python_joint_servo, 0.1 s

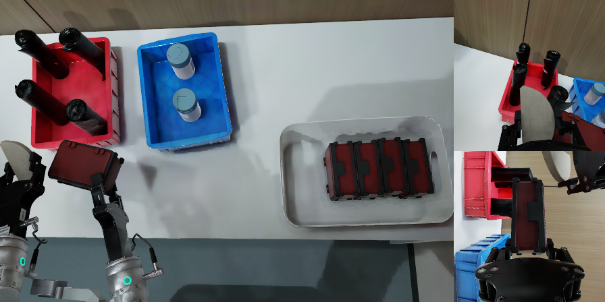R joints 78 10 -121 -82 31 47 -46, 562 84 191, 92 37 -12, 10 6 99, 46. L joints -99 35 128 -104 -120 -43 60, 586 213 235, 91 20 -36, 30 -93 23, 45. Camera 459 -194 861, 25 10 -96, 4 -100 -9
right.servo_j([1.366, 0.169, -2.112, -1.436, 0.541, 0.814, -0.799])
right.gripper.move(0.046)
left.servo_j([-1.731, 0.603, 2.242, -1.811, -2.093, -0.759, 1.049])
left.gripper.move(0.045)

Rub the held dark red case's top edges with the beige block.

right.servo_j([1.373, 0.182, -2.103, -1.455, 0.547, 0.810, -0.782])
right.gripper.move(0.041)
left.servo_j([-1.740, 0.627, 2.242, -1.816, -2.103, -0.712, 1.006])
left.gripper.move(0.041)
